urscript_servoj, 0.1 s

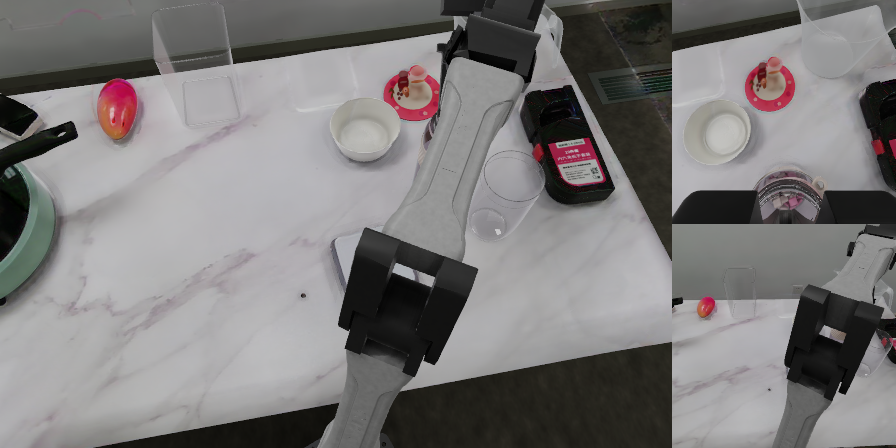R joints -52 120 126 -63 -11 -16, 318 -370 191, 48 -30 -83, -53 -84 -1, 9. Camera -7 -1 804, 39 -22 -89, -49 -87 0
servoj([-0.9045, 2.0995, 2.1956, -1.0929, -0.1957, -0.2802])
rq_move(224)

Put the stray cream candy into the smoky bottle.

servoj([-0.9048, 2.1061, 2.2094, -1.0989, -0.1952, -0.2808])
rq_move(181)
